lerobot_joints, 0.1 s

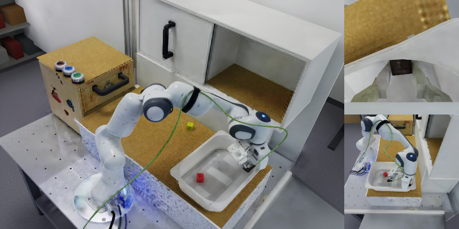R joints -26 27 -23 -94 11 118 17, 470 -476 31, 0 1 -100, -39 -92 0, 33. Camera -558 -834 1202, 58 49 -65, 68 -73 6
{"j1.pos": -25.7, "j2.pos": 26.9, "j3.pos": -23.5, "j4.pos": -93.5, "j5.pos": 11.2, "j6.pos": 117.5, "j7.pos": 17.0, "grip.pos": 42}

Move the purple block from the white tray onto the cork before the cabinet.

{"j1.pos": -25.7, "j2.pos": 26.9, "j3.pos": -23.5, "j4.pos": -93.5, "j5.pos": 11.2, "j6.pos": 117.6, "j7.pos": 16.9, "grip.pos": 0}
